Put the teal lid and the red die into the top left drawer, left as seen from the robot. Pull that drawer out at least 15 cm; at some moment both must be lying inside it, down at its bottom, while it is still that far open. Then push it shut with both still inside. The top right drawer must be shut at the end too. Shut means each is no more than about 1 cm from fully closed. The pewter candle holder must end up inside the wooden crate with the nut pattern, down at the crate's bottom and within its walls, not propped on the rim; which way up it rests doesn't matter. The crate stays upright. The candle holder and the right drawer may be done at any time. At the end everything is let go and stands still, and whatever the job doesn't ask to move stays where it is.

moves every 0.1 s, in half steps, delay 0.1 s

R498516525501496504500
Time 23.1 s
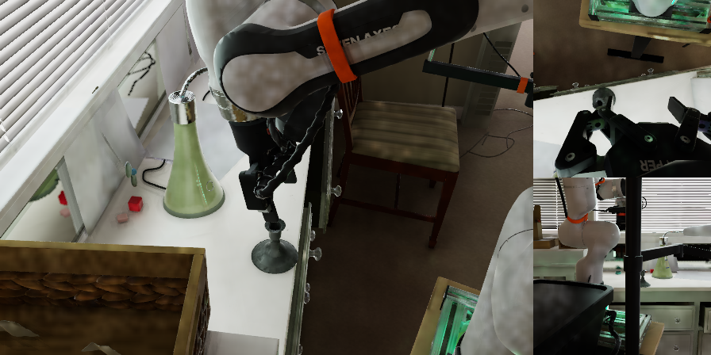C537 R504628404526596496467505406088e589530354

R495534549500492510500
R495548572500488514500
R497558587500486516500
R498560591502486516500
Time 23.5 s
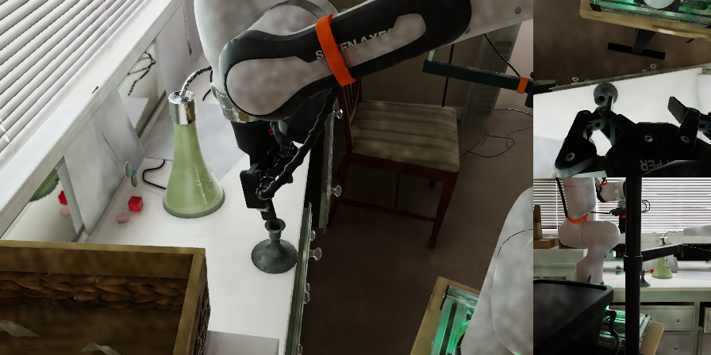C537 R502634411520598497470503405088e588530356

R497558589502486516500
R497560587502484516500
R497560583502484516500
R496558580502484514500
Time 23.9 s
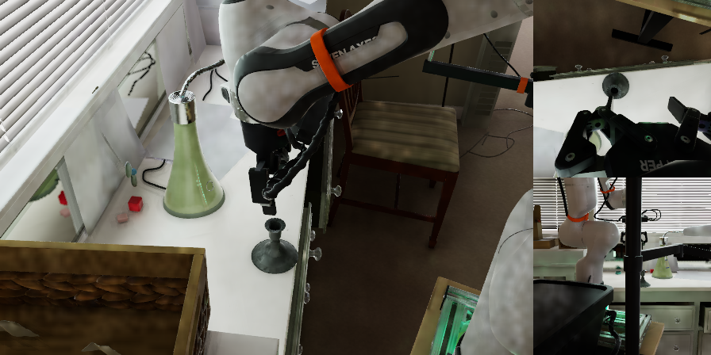C537 R501642423512599498476501403088e584529360

R497544559502488510500
R496544541502488510500
R496542527502490510500
R497542519500490510500
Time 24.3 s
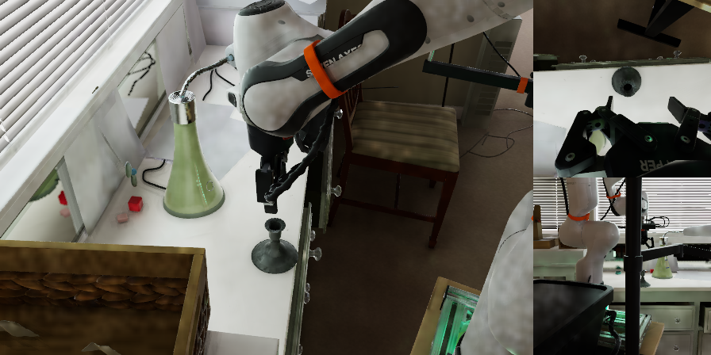C537 R501649431507600500481501402088e580529363

R498538512500492510500
R498532510499494508500
R497526509499496508500
R497522507497496509500
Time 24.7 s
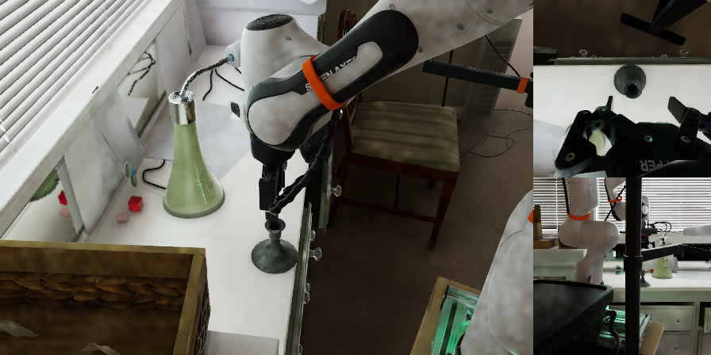C537 R501655432505600501484502401088e578530365

R497520509497496509500
R499520508497496509500
R499518508499496506500
R499514506499498506500
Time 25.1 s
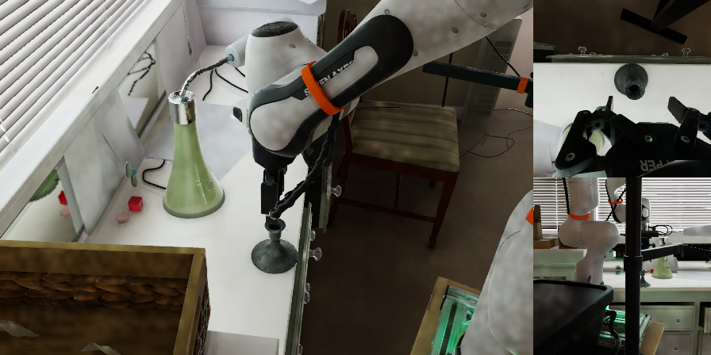C537 R501657433502600501486501401088e577530366

R497508505
R496504503
hold
hold
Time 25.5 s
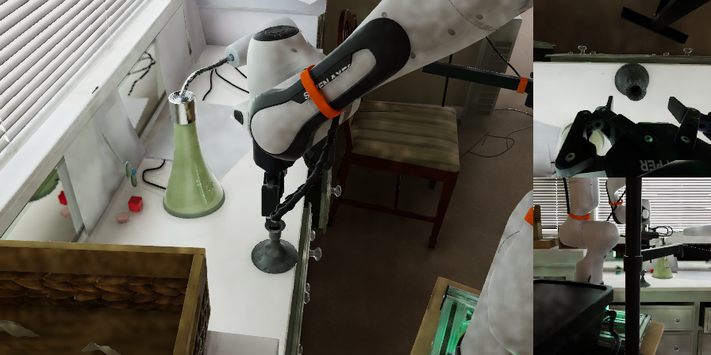C537 R501658433502600501486501401088e576530366

hold
hold
hold
hold
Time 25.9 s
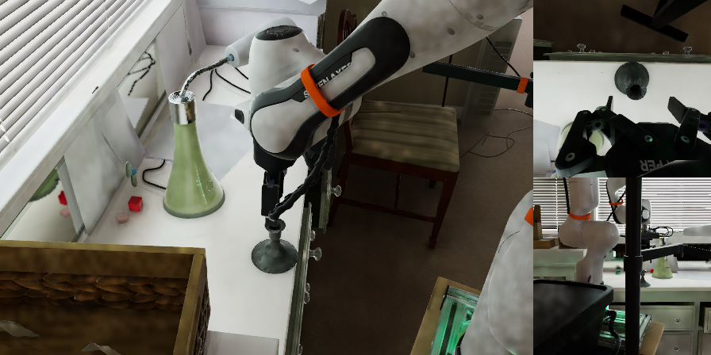C537 R501658433500600500486500401088e576530366

hold
hold
R500522500
R500538500
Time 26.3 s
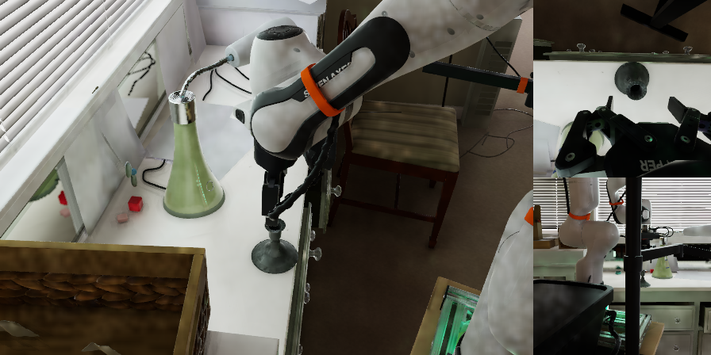C537 R500659433500600500486500401088e576530367

R502550502
R502546502
R500540502
R498532502
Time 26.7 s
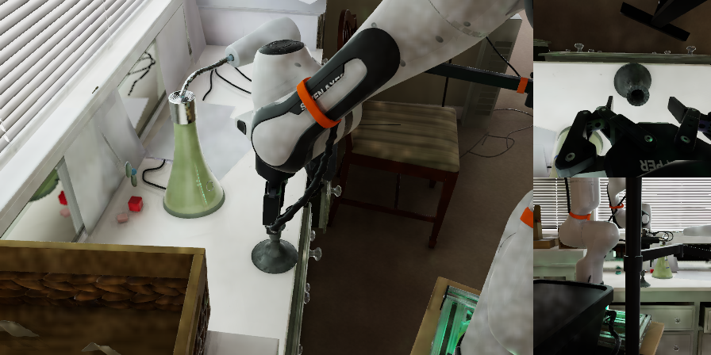C537 R501665433500600500486500401088e572530369

R496528503
R496524503
R498522500
R498518500
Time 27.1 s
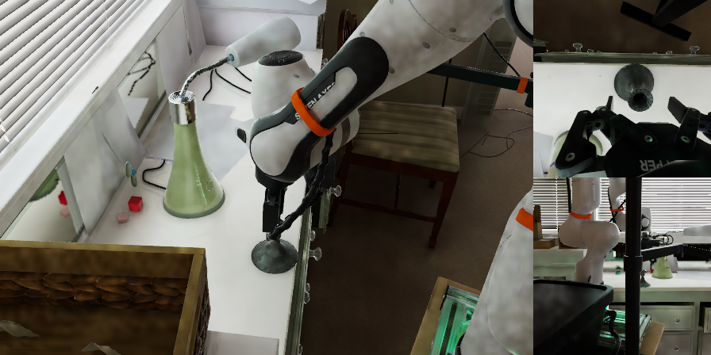C537 R501669433500600500486500401088e569531370

R498516500
R498516500
R498512498
R498508498
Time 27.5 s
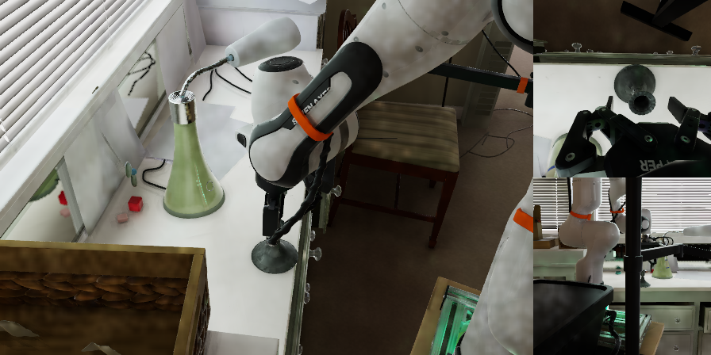C537 R501671434500600500486500401088e568531371

R498504498
hold
R498500498500500500460
R498500498500500500460
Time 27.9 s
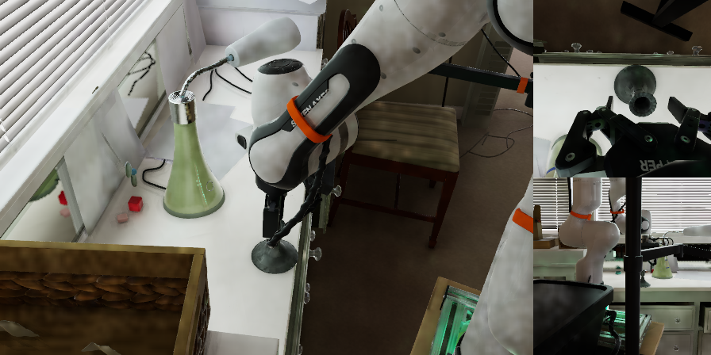C537 R501672434500600500486500401085e567531372

R498500498500500500460
R498500498500500500460
R498500498500500500460
R498500498500500500460
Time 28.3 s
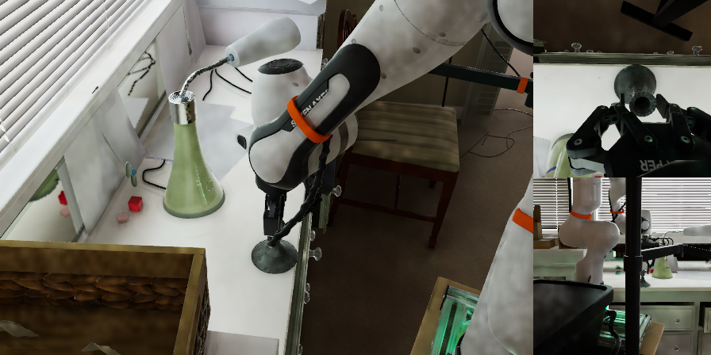C537 R501672434500600500486500401043e567531372

R498500498500500500460
R498500498500500500460
R498500498500500500460
R498500498500500500460
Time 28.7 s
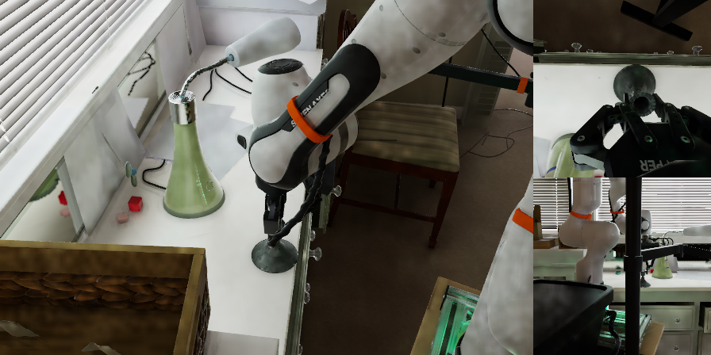C537 R501672434500600500486500401042e567531371

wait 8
R494454501
R488408502
R470368501
R454338501
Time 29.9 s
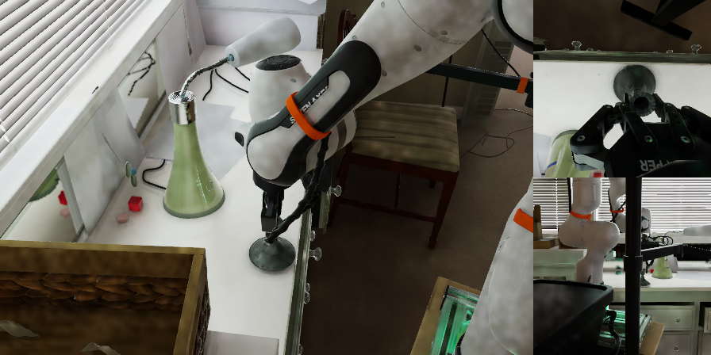C537 R498666434499600500486499401042e570531370

R447330484
R447336468
R453346446501500494490
R459356433503500493490
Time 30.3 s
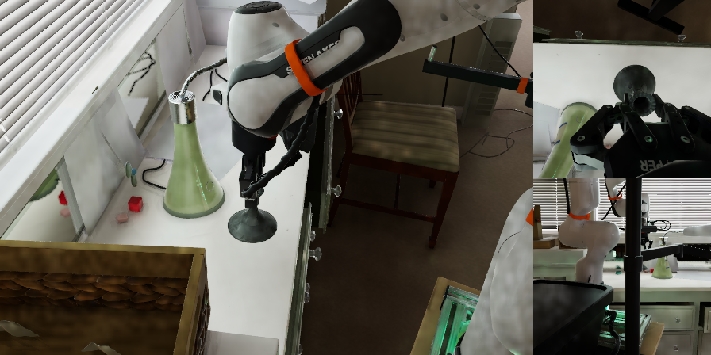C537 R488644430497600499487498401042e577530364

R463358427503502493490
R466360424503502493490
R466358424503502493490
R466358426503504493490
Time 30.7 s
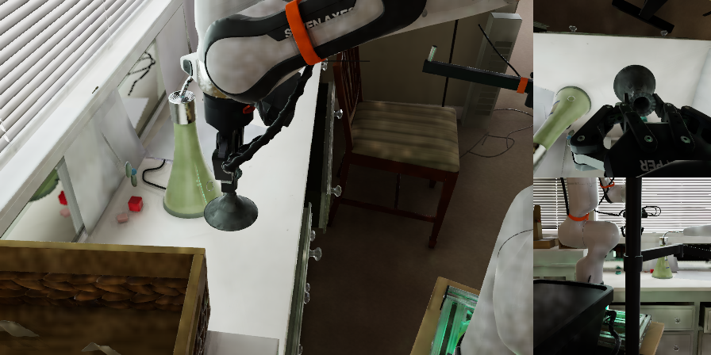C537 R480626417498600498488498401042e582529360

R464360427503504495490
R464360425503504495490
R462360423501504496490
R462360423501504496490
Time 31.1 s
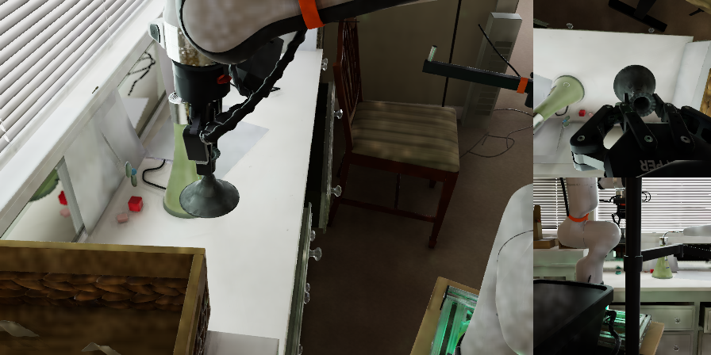C537 R473608405498600500489499401042e584529358

R457366420501506496490
R453372416501506494490
R453396418501506494490
R452418424501506494490
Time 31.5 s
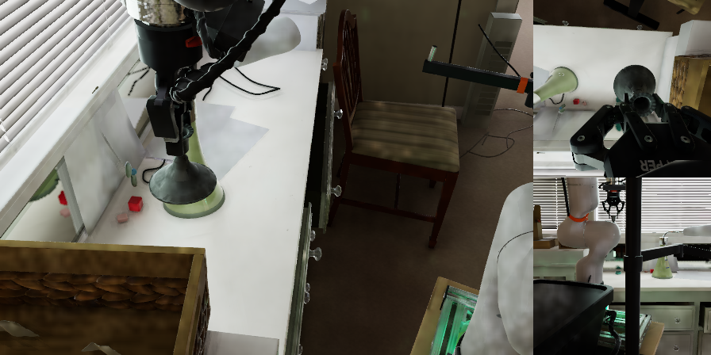C537 R466590392497600500489500401042e583529357

R453436430501506494490
R467456455499506494490
R466466453499506494490
R463470445499506494490
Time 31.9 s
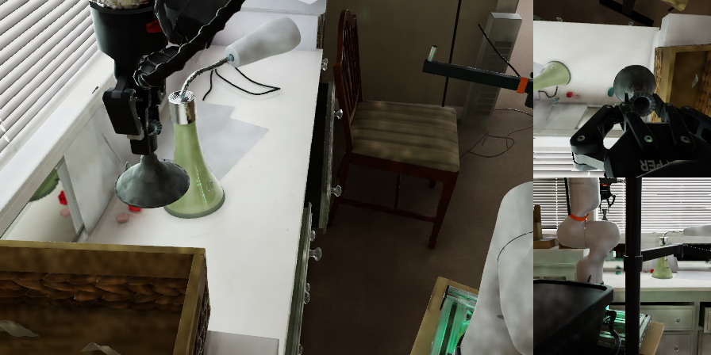C537 R459584381497600500488499401042e578529357

R459470431501506494490
R468472446501504494490
R467476442501504494490
R465480443501506494490
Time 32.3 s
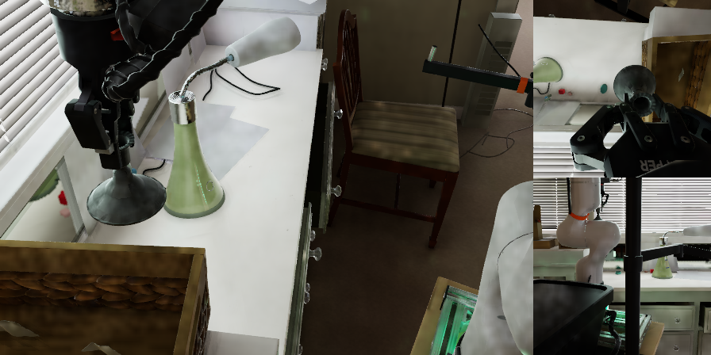C537 R454582371498600499489499401042e573530357

R459482433501506494490
R468484448501506494490
R467484444501506494490
R465484443503506495490
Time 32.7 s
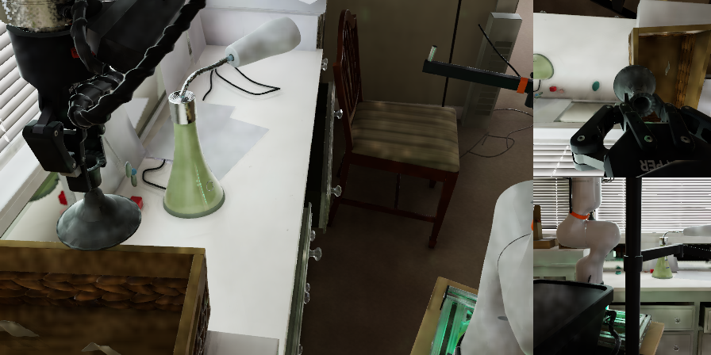C537 R448582361498600499489499401042e568530357

R460482435503506495490
R468482450503506495490
R466488451505506495490
R462492451505506495490
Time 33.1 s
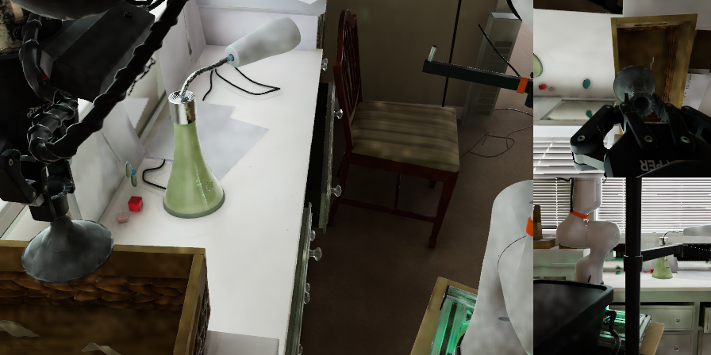C537 R442582350498600497488497401042e562531357

R457496444505506495490
R466494461507504495490
R471516472507504495490
R475538482508506497490
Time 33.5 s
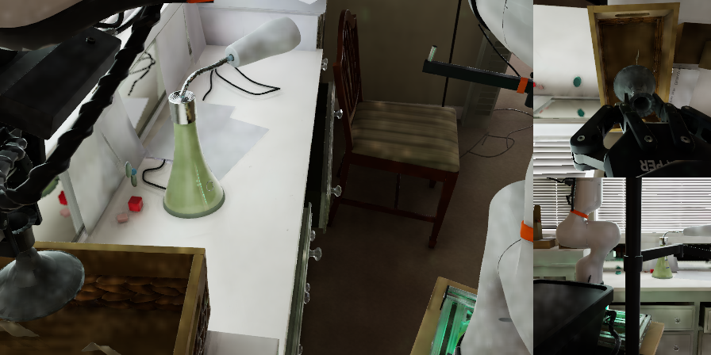C537 R437585340499600497489497401042e556533356

R475556484508506497490
R477572493508506499490
R484584504508504501490
R494590515509504503490
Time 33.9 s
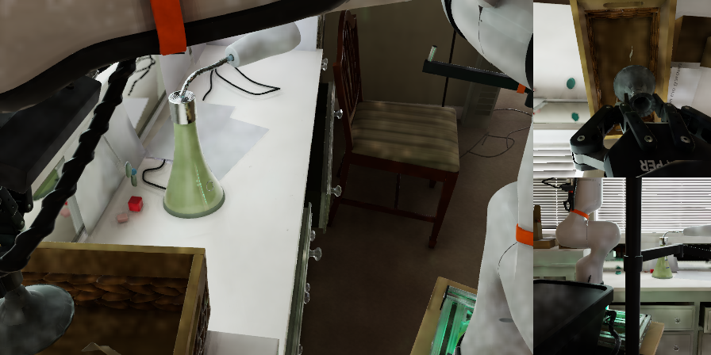C537 R434595336501600497488497401042e552534356

R501564520509504503490
R505556521509504503490
R506548523509506503490
R504544526509506503490
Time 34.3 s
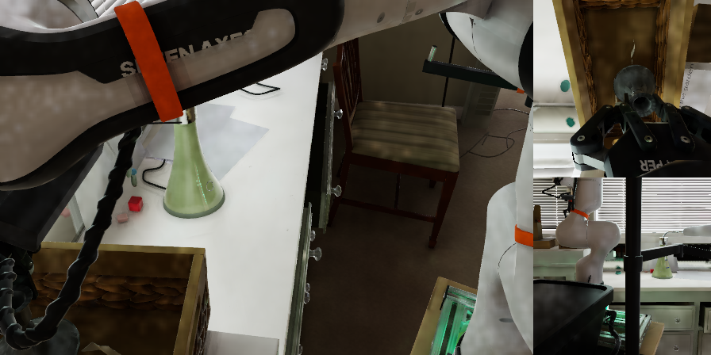C537 R433607335501600497488497401042e551534356

R506540525509504503490
R504532528507504503490
R504526526507504503490
R502514526507504503490
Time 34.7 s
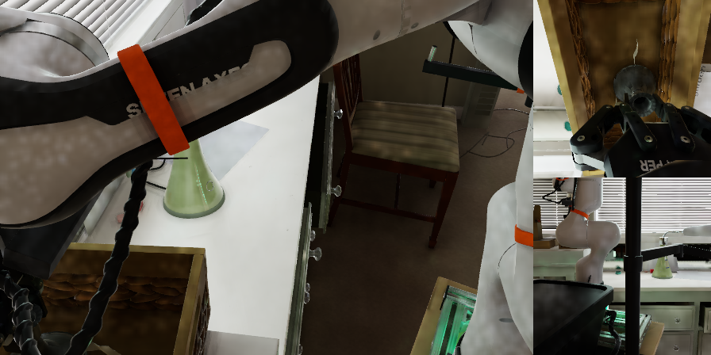C537 R434614336501600497488497401042e551534356

R502510524507504503490
R501508522507504503490
R501508522507502503490
R501510522507502503490
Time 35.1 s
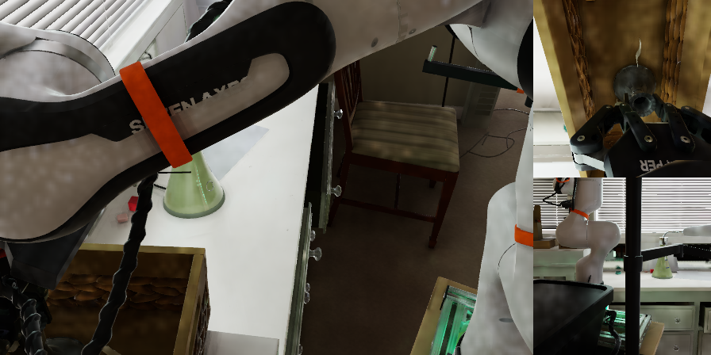C537 R434617336501600497488497401042e551534356

R501510522507502503490
R501506522507502503490
R503506522506502501490
R503506522508502501490
